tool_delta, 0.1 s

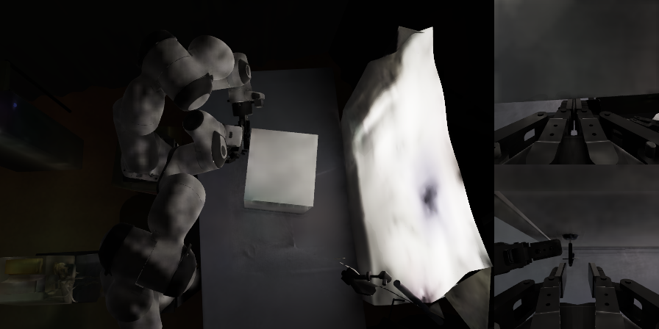R -45 1349 363, 36 93 -3, -10 0 -100, 25. L -8 1382 401, 12 31 -94, -14 -94 -32, 1. Camera 1499, 0 97 23, 100 0 0

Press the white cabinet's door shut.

R515492510501503498501 L494481503501498501499
